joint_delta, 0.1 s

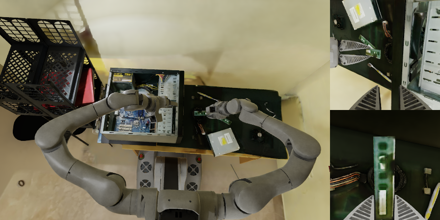R joints 35 -66 -130 -113 25 -24 38, 511 -223 127, 21 25 -94, 96 11 24, 28. L joints -34 68 110 -126 17 -20 -40, 480 14 306, 28 -56 -78, 0 81 -58, 29. Camera 51 58 1377, 35 0 -94, 4 -100 2

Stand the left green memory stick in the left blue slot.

R511462557520638443554494 L500500500500500500500502
